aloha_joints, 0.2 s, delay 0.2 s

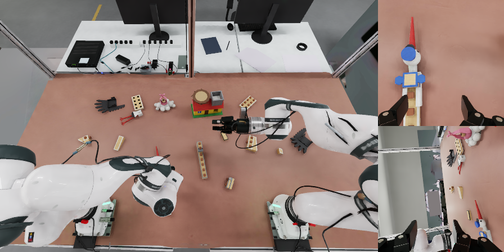R joints -2 -1 27 -149 112 113 -55, 387 -121 276, 10 98 -16, -11 -15 -98, 57. L joints -85 6 6 -147 49 143 -133, 156 119 95, 46 7 -88, 18 -98 2, 79. Camera 1 -1 1046, 44 1 -90, 1 -100 -1
[-1.492, 0.105, 0.106, -2.574, 0.853, 2.496, -2.315, 0.89, -0.032, -0.020, 0.465, -2.595, 1.953, 1.981, -0.955, 0.64]

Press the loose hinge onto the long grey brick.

[-1.450, 0.399, 0.003, -2.135, 0.619, 2.456, -1.882, 0.71, -0.032, -0.020, 0.465, -2.595, 1.953, 1.981, -0.955, 0.65]
